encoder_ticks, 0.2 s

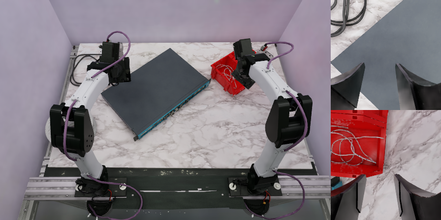R joints 9 104 88 -48 28 53, 427 -297 130, 44 -42 -80, -75 -66 -7, 48. L joints -10 99 81 -31 -3 -10, 439 236 138, 64 -6 -77, 1 -100 8, 51. Camera -164 45 948, 48 0 -88, 0 -100 0
2146,3235,3054,1500,2371,2646,48,1932,3174,2968,1690,2015,1930,51

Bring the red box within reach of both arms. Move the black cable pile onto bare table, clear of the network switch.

2117,3294,3132,1455,2412,2676,46,1966,3354,3169,1655,1991,1965,44
